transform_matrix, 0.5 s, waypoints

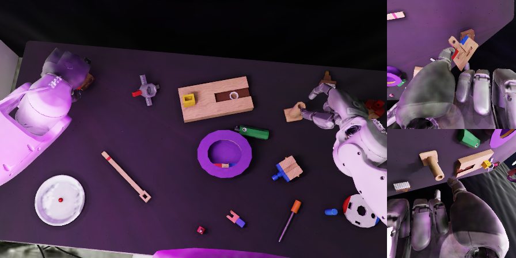R 560 -222 111, 23 44 -87, -88 48 1, 35, tips -48 -74 199, -45 -117 200, -24 -78 97, -4 -79 90, 16 -86 80. L 540 380 167, 16 33 -93, 99 0 17, 47, tips -48 73 197, -48 132 197, -24 82 99, -5 83 92, 16 87 82. Camera 238 50 953, 26 3 -97, 11 -99 0
right matrix: -0.420 -0.878 0.231 0.560 -0.761 0.479 0.437 -0.222 -0.494 0.008 -0.869 0.111; gripper: 0.035; thumb: -0.048 -0.074 0.199; index: -0.045 -0.117 0.200; middle: -0.024 -0.078 0.097; ring: -0.004 -0.079 0.090; little: 0.016 -0.086 0.080
left matrix: -0.052 0.985 0.164 0.540 0.945 -0.005 0.326 0.380 0.322 0.172 -0.931 0.167; gripper: 0.047; thumb: -0.048 0.073 0.197; index: -0.048 0.132 0.197; middle: -0.024 0.082 0.099; ring: -0.005 0.083 0.092; little: 0.016 0.087 0.082

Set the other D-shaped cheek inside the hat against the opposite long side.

right matrix: -0.420 -0.878 0.230 0.560 -0.762 0.479 0.437 -0.222 -0.493 0.008 -0.870 0.111; gripper: 0.037
left matrix: 0.011 0.991 0.136 0.522 0.952 0.031 -0.303 0.159 -0.305 0.133 -0.943 0.133; gripper: 0.000
